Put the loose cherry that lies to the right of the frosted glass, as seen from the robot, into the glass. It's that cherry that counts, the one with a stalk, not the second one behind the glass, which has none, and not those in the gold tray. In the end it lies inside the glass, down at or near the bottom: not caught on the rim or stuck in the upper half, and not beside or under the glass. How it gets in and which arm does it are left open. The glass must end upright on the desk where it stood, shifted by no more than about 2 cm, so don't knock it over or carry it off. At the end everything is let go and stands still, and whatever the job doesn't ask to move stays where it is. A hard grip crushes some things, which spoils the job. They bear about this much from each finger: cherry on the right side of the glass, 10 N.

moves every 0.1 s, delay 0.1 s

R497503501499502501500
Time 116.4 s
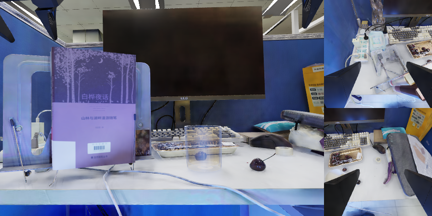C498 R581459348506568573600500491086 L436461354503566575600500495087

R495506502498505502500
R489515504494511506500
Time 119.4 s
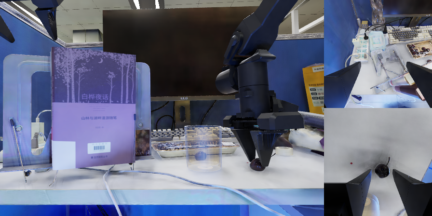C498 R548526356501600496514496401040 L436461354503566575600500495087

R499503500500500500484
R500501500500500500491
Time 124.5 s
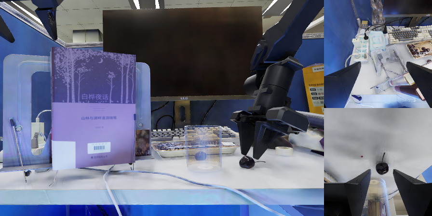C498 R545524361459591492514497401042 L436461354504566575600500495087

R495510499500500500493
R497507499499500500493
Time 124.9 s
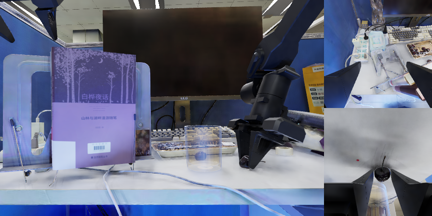C498 R544528361459591491514496401030 L436461354504566575600500495087

R500501500500500500494
hold
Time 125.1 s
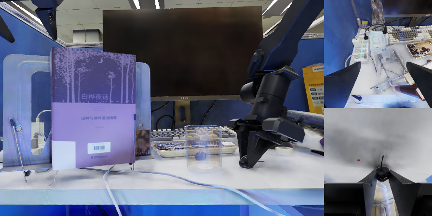C498 R544528361459591491514497401020 L436461354504566575600500495087

hold
hold
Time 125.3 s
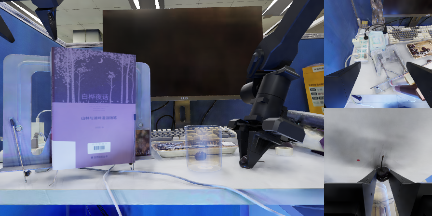C498 R544528361459591491514497401020 L436461354504566575600500495087

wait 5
R500496500
R500493500
R500483500502500498500
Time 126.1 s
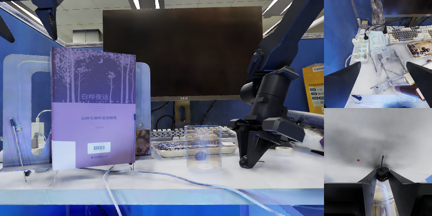C498 R544528361459591491514496401020 L436461354504566575600500495087

R499473502504501495500
R497461502506501492500
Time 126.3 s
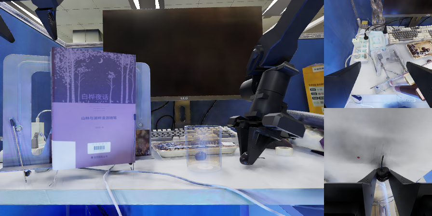C498 R544524360461592491514497401020 L436461354504566575600500495087

R495454502507501490500
R487450502508501488500
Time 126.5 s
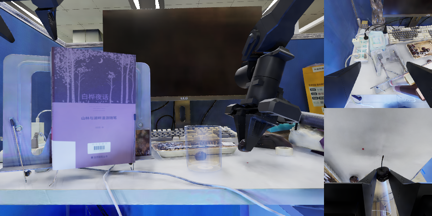C498 R543517361467594495513500401020 L436461354504566575600500495087

R480451502508502488500
R469464503508502488500
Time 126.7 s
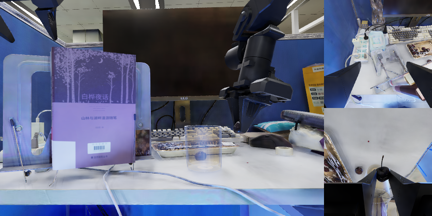C498 R540507362475597500513504401020 L436461354504566575600500495087

R461478504507501489500
R463493504506501491500
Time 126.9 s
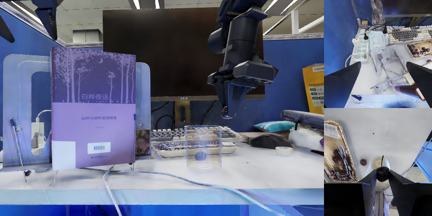C498 R534501362483598506513508401020 L436461354504566575600500495087

R470500503505501492500
R481502502504501495500
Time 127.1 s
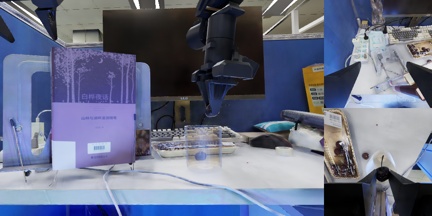C498 R526500363490599509513511401020 L436461354504566575600500495087

R488501502503500497500
R495499501
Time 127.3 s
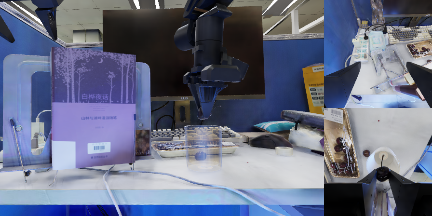C498 R523501363494599512513512402020 L436461354504566575600500495087

R498498501
R499497500
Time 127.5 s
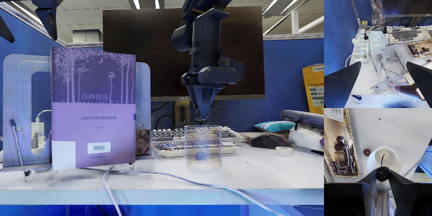C498 R522502363494599512514513402020 L436461354504566575600500495087

R500497501
R500498500
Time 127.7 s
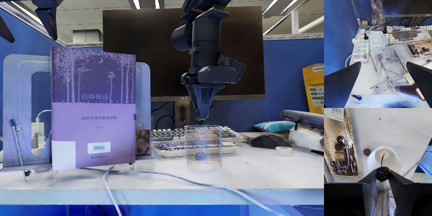C498 R522501363494599512514513402020 L436461354504566575600500495087

hold
R500503500499500500500
R500508501498500499500
R500517501496500498500
R500524500494500497500
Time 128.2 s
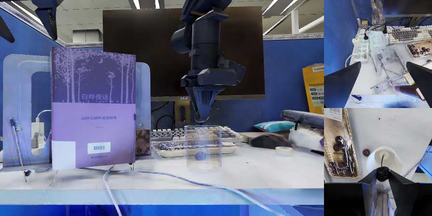C498 R522504364495599510514511402020 L436461354504566575600500495087

R500526500493500497500
R500525500494500497500
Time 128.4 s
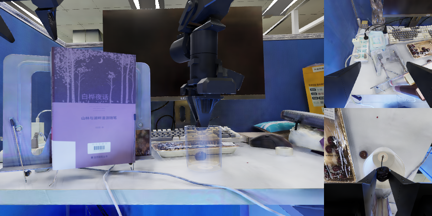C498 R522509363497600506514506401020 L436461354504566575600500495087

R500519500496500498500
R500515501497500499500
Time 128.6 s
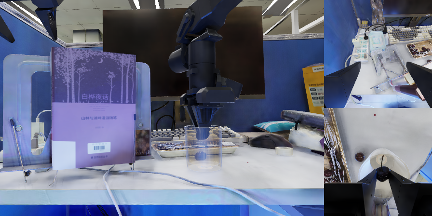C498 R522513363499600502514502401020 L436461354504566575600500495087

R500510500
R499506500
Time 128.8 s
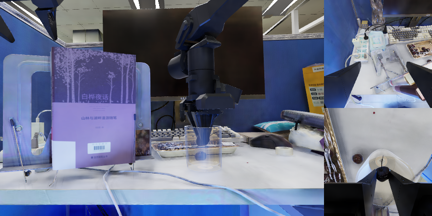C498 R522516363500600500514500401020 L436461354504566575600500495087

R500502499
hold
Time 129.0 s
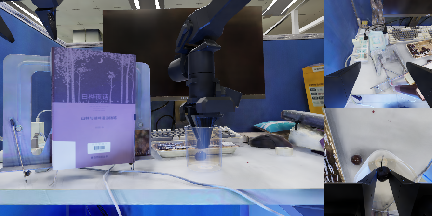C498 R522517363500600500514500401020 L436461354504566575600500495087

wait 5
R500500500500500499510
R500500501500501500510
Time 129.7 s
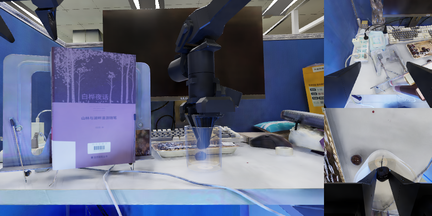C498 R522517363500600500514500401023 L436461354504566575600500495087

hold
hold
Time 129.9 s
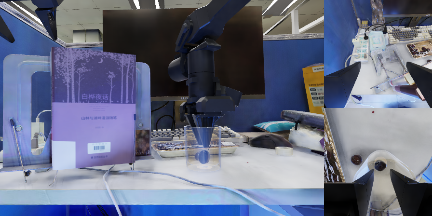C498 R522517363500600500514500401030 L436461354504566575600500495087

hold
hold
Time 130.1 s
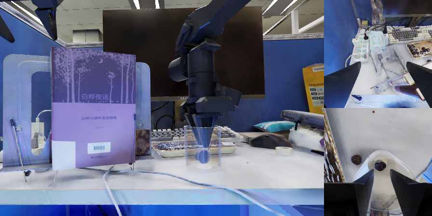C498 R522517363500600500514500401030 L436461354504566575600500495087

R500495500
R499489499
R500474499503500501500
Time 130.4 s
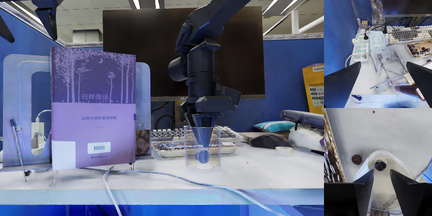C498 R522516364500600500513500401030 L436461354504566575600500495087

R502463498505500502500
R504456492509500505500
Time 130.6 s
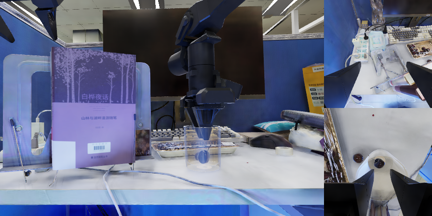C498 R522511363499600501513501401030 L436461354504566575600500495087

R506455487512500506500
R505468488511500505518
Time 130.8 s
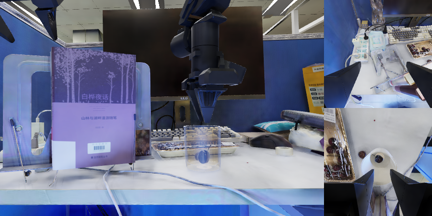C498 R523502361496600508513509401030 L436461354504566575600500495087

R505479490507500503518
R503491494503500502508
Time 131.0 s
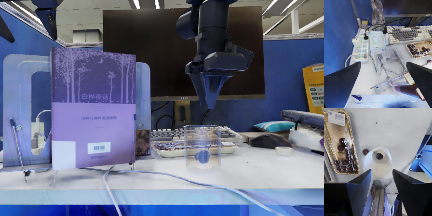C498 R524496359492599515513516402045 L436461354504566575600500495087

R501497498
hold
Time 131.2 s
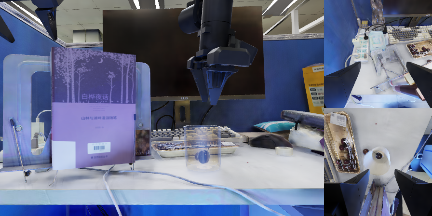C498 R525494358492598517513518402047 L436461354504566575600500495087

hold
hold
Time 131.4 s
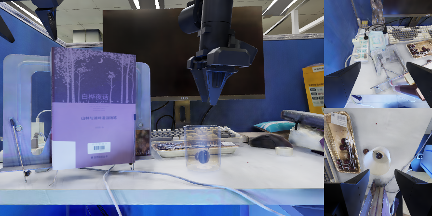C498 R525494358492598517513518402047 L436461354504566575600500495087

hold
hold
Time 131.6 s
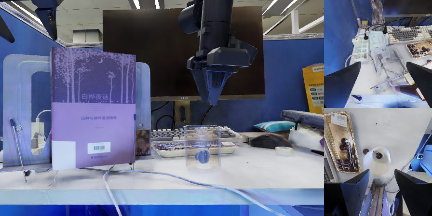C498 R525494358492598517513518402047 L436461354504566575600500495087

hold
hold
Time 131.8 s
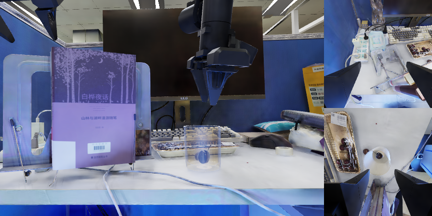C498 R525494358492598517513518402047 L436461354504566575600500495087

hold
hold
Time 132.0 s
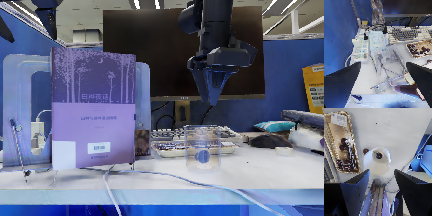C498 R525494358492598517513518402047 L436461354504566575600500495087

hold
hold
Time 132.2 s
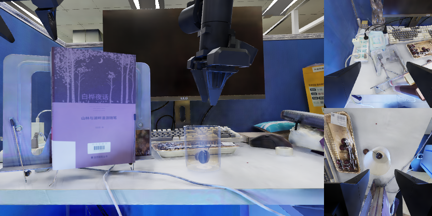C498 R525494358492598517513518402047 L436461354504566575600500495087

hold
hold
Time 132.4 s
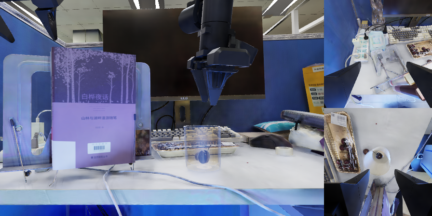C498 R525494358492598517513518402047 L436461354504566575600500495087

done
